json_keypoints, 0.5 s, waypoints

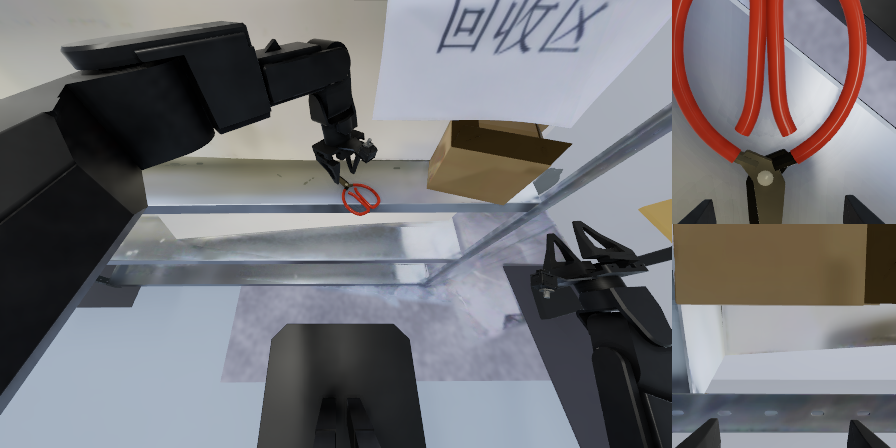R 406 -423 76, 100 4 3, -3 1 100, 51. L 584 3 47, -21 -18 -96, -65 76 0, 50. Base. Camera 219 24 436, 50 0 -87, 0 -100 0
{"right": {"points": [286.4, -427.6, 72.4, 407.2, -422.8, 40.4, 405.3, -422.2, 111.0]}, "left": {"points": [609.4, 24.4, 162.4, 561.7, 29.2, 47.0, 606.8, -24.1, 47.2]}, "base": [0.0, 0.0, 0.000]}

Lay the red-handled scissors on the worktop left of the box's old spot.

{"right": {"points": [286.4, -427.8, 72.5, 407.2, -422.8, 40.6, 405.3, -422.2, 110.8]}, "left": {"points": [612.3, 21.0, 131.1, 561.9, 24.2, 16.8, 607.7, -27.9, 16.2]}}
